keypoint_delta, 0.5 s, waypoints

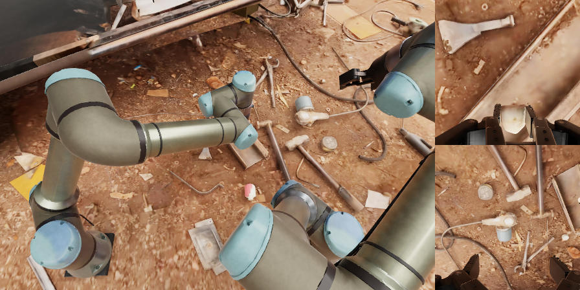R 405 510 509, -1 89 46, -100 -1 -1, 88. L 88 862 574, 0 100 0, 29 0 96, 33. Camera 936, 0 86 52, 100 0 0

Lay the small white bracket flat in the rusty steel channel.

L512504551484501470513501530
